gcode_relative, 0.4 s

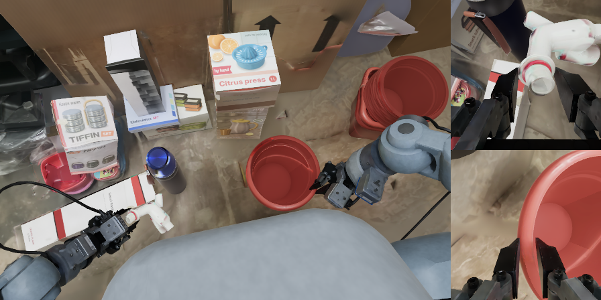R 204 -247 270, -2 38 -93, 66 70 27, 16. L 236 213 265, 40 -48 -78, -89 -42 -20, 34. Camera 95 7 1180, 27 -6 -96, -21 -98 0

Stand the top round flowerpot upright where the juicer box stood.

T1 G91 G1 X-26.1 Y54.7 Z-54.8 A-0.3 B-0.8 C8.5 S0.0
T2 G91 G1 X8.8 Y-75.8 Z23.9 A6.7 B-0.1 C-21.1 S0.0
